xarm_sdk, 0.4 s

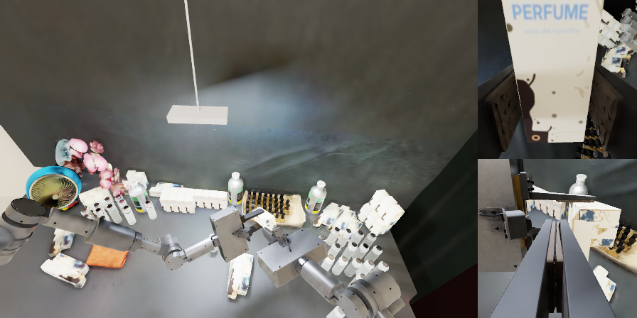R 438 -88 309, 77 39 -50, 47 -88 3, 0. L 523 -81 263, 50 -86 0, -43 -26 -86, 36. Base. Camera 83 0 912, 75 0 -66, 1 -100 1
right.set_servo_cartesian([437.9, -87.7, 309.4, 176.1, -59.9, 31.6])
right.set_gripper_position(0)
left.set_servo_cartesian([522.6, -80.6, 262.8, -89.7, -30.3, -150.0])
left.set_gripper_position(397)
base.move(0.0, 0.0, 0.0)

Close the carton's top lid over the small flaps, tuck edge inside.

right.set_servo_cartesian([450.1, -108.2, 310.8, 176.0, -60.0, 31.8])
left.set_servo_cartesian([522.7, -80.6, 262.8, -89.7, -30.3, -150.0])
left.set_gripper_position(359)
